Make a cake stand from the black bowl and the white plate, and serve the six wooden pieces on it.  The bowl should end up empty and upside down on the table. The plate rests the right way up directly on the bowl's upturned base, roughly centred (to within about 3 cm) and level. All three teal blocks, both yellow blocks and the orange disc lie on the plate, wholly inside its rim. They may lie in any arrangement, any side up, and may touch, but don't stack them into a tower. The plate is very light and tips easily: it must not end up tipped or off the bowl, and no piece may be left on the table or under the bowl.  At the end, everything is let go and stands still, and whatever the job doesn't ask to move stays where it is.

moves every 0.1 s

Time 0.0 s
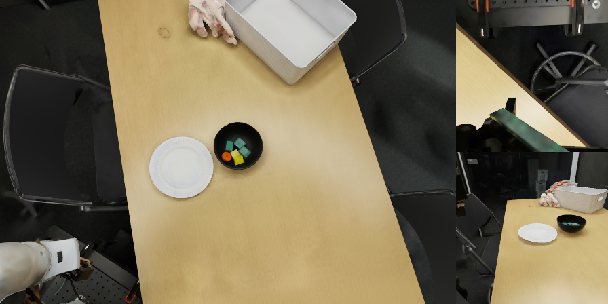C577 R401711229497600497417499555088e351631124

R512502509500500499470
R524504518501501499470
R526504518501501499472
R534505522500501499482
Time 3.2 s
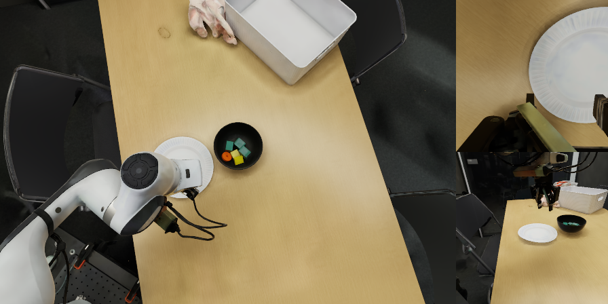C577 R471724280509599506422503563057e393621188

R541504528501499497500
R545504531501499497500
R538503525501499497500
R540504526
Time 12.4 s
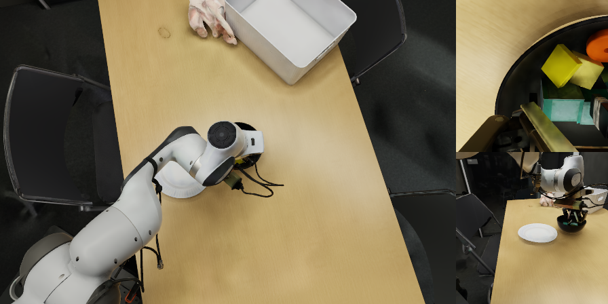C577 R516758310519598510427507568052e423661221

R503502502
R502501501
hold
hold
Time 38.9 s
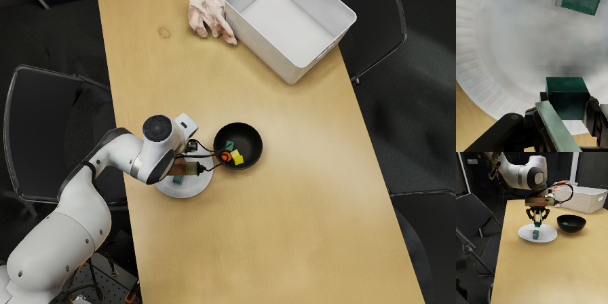C577 R460759312500600507400499501033e409640214

R497511498501496499490
R497510498501496499490
R497510498501496499490
R497510498501496500490
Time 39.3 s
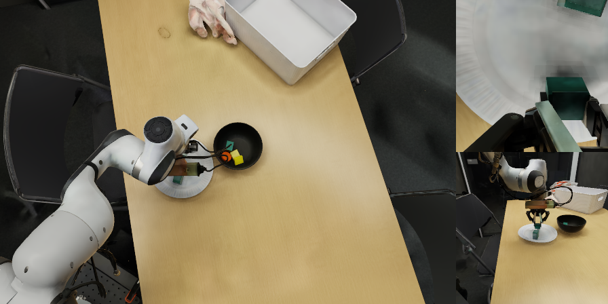C577 R460762312500600508400500501033e410641214

R497510498501496500490
R498507498501496499490
R498504498501496499490
R498501498501496499490
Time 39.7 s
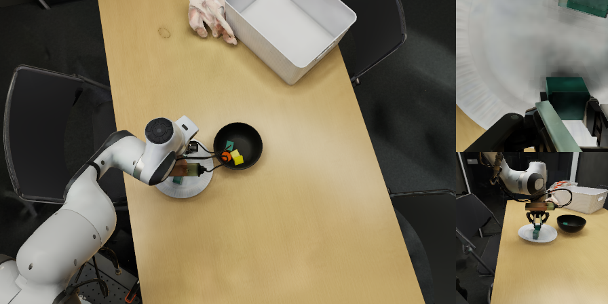C577 R460764312499600507400499501033e410642215

R498500498501496499490
R498499498501496499490
R498499498501496499490
R497499498501497500490
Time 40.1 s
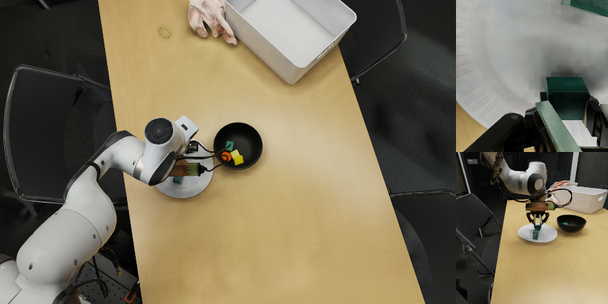C577 R460764312500600508400500499033e410642215

R497499497
R497499497
R497499497
R497499497
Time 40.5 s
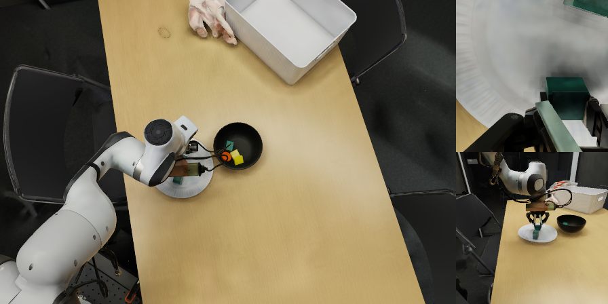C577 R460764312500600509400500497033e410642215

R497499497
R498499498
R498499499
hold
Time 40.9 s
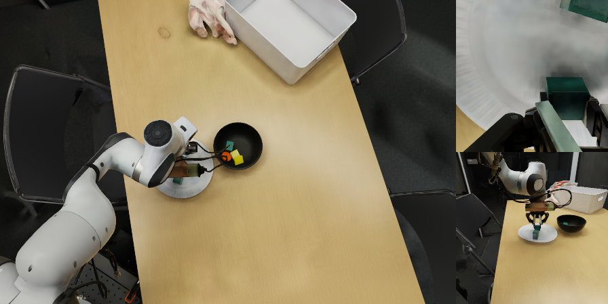C577 R460764311500600509400500497033e410641214

hold
hold
hold
R500499500500500500514
R500499500500500500509
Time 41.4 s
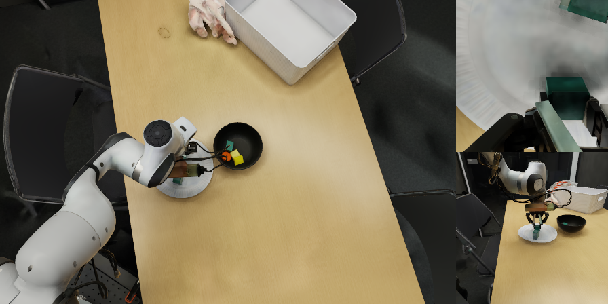C577 R460764311500600509400500497036e410641214

R500499500500500500509
hold
R500483499
R500467498500501500500
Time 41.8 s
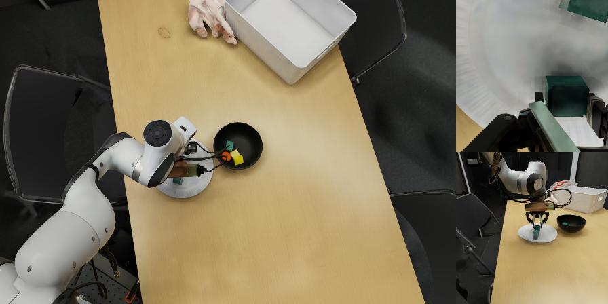C577 R460763311500600509400500497042e410640213

R504446498501504500500
R507431499501506500500
R521444501501508501500
R533463504501509501500
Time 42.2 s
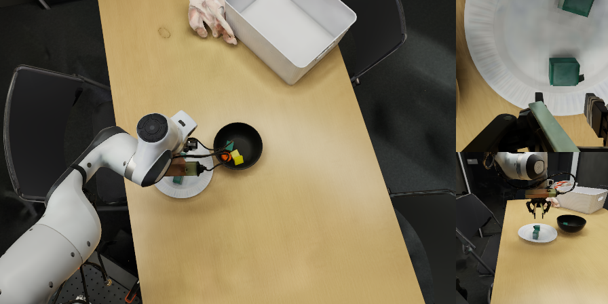C577 R463745311501599510400501500042e407635209

R544483507501509501500
R536499508501507501500
R539506511501507502500
R542509515501506502500
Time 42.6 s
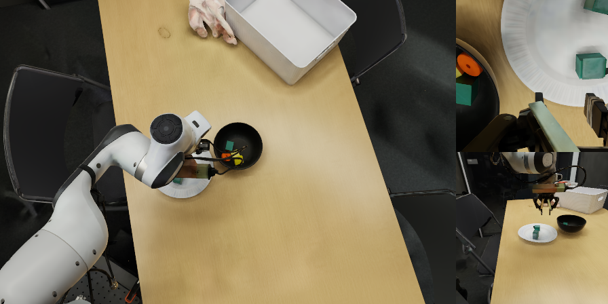C577 R473741310502599511400501507042e409636208

R549509517501506502500
R542508516501505501500
R544509516501504501500
R543509516501504501500
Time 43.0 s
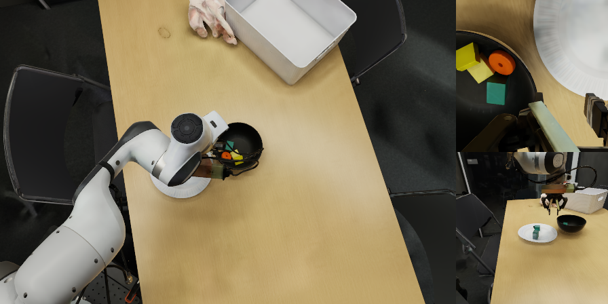C577 R485742311503599512401501512042e414641211

R543508516501504501500
R541508516501503501500
R532508515
R527508514501501501500
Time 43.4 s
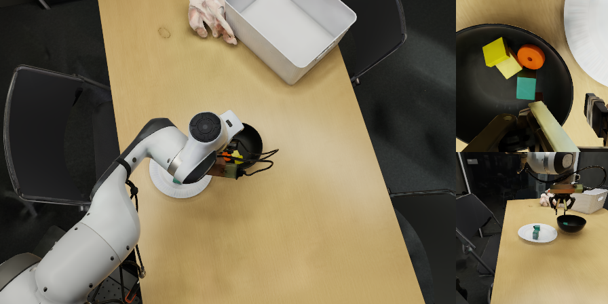C577 R494742312503599512401501516042e419647213

R523508513
R521507512501501501500
R519507510
R518507510
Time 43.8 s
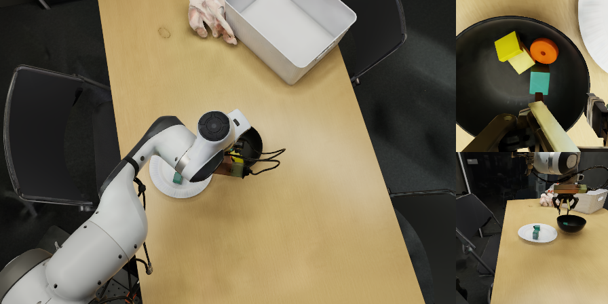C577 R498742313503599513401501517042e421651215

R517507509500501501500
R517507509
R516508509
R513508508
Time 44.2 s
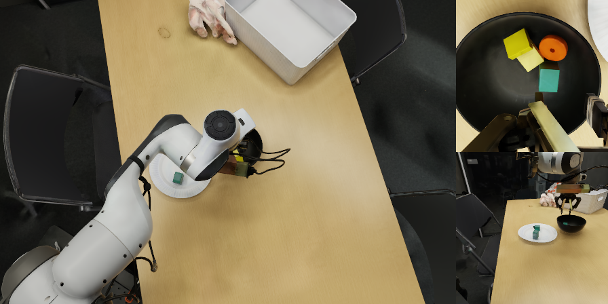C577 R502742314503599513402500518042e423653215

R510508508
R508508507
R506507507
R506507506
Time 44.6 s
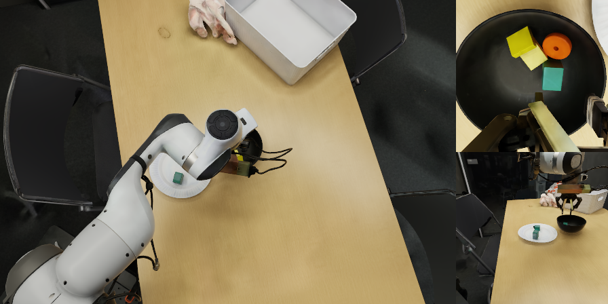C577 R502742314502599513402500518042e423655216

R505507506
R505506506
R505503506
R503500505
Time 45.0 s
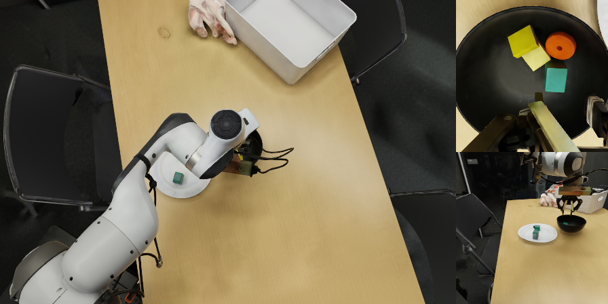C577 R504744315502599513402499518042e424657217

R501498503
R500497501
R499497499
R500499498
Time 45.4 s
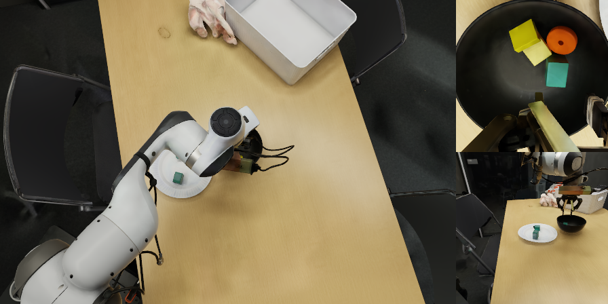C577 R504744316502599513402500517042e424658218

R499500497
R499500497
R499500498
R498500498
R498500498
R498500498
R498500498
R498500498
R498500498
R499499498
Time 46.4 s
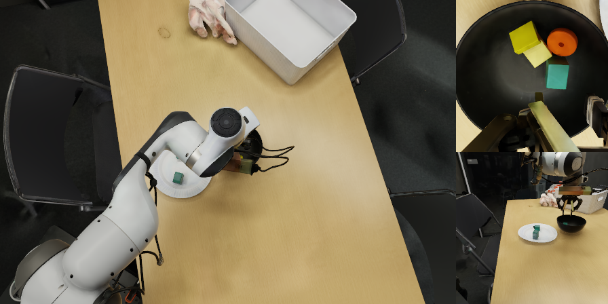C577 R504744316502599513402500518042e424658218

R499498499
R499498499
R500498499
hold
hold
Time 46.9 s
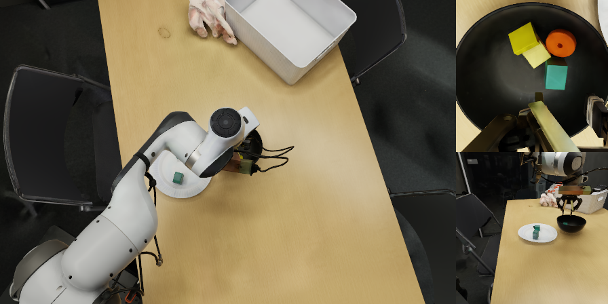C577 R504744315502599513402500518042e424658218

hold
hold
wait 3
R500512502
R500523503
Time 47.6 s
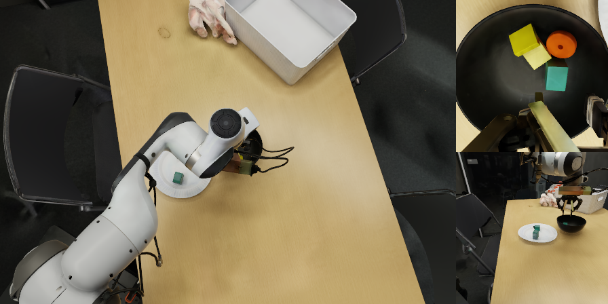C577 R504745315502599513402500518042e424658218

R499524502
R500527503
R501527504
R502526505
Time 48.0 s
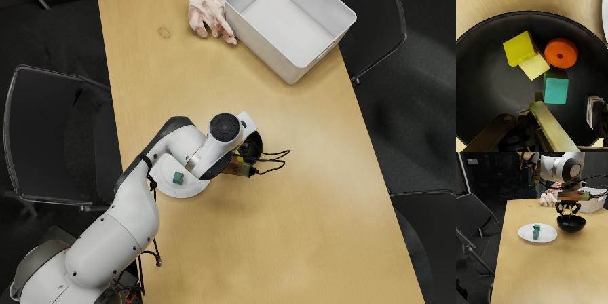C577 R503751314502599513402499518042e424658218

R503523506
R503520506
R503517506
R503515506
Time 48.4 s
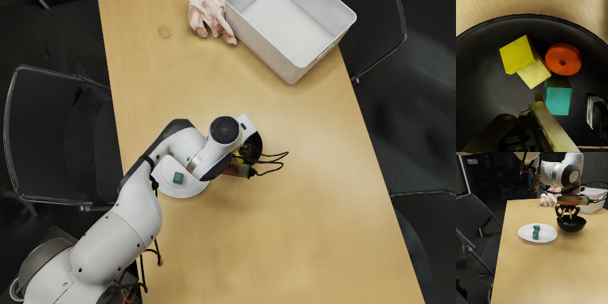C577 R502756315502599513402499518042e425660219

R503515506
R503515507
R503515507
R503513507
